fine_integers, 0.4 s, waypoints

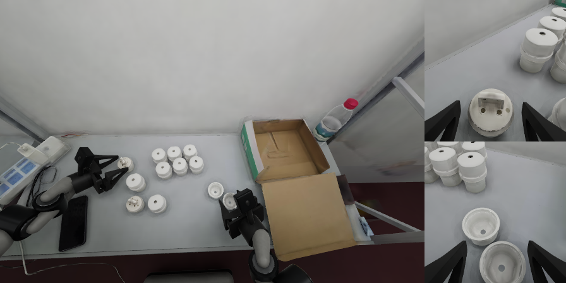R 424 -170 60, 80 37 -47, 42 -91 -1, 60. L 551 189 49, 64 -66 -39, -71 -70 1, 60. Camera 299 -96 579, 53 -5 -84, -4 -100 3
42413,-17008,5988,-24580,-5328,-14742,6006,55069,18870,4938,21366,-8864,14066,5987

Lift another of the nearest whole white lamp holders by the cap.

42280,-11797,12660,-24781,-7448,-12993,6197,52739,18098,12023,20275,-9602,13727,6100
